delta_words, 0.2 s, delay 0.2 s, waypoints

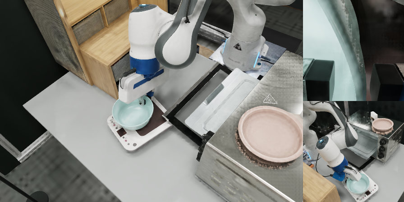R -70 640 500, -7 94 -34, 61 31 72, 17. Camera 715, -6 79 61, 100 8 0

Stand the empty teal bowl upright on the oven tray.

R left 1 away 1 tipaway 0 close 17
